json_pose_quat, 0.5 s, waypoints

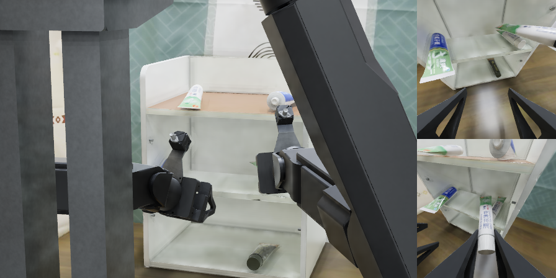R 413 -122 228, 87 40 -30, 43 -90 5, 27. L 371 21 171, 87 -20 -44, -22 -98 -1, 74. Camera -768 -379 532, 93 30 -20, 31 -95 0
{"right": {"position": [0.413, -0.122, 0.228], "rotation": [0.111, -0.783, -0.191, -0.582], "gripper": 0.027}, "left": {"position": [0.371, 0.021, 0.171], "rotation": [0.056, 0.844, -0.096, 0.524], "gripper": 0.074}}

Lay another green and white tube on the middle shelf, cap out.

{"right": {"position": [0.434, -0.040, 0.205], "rotation": [0.004, -0.808, -0.005, -0.590], "gripper": 0.000}, "left": {"position": [0.378, 0.096, 0.185], "rotation": [-0.051, 0.839, 0.079, 0.537], "gripper": 0.075}}
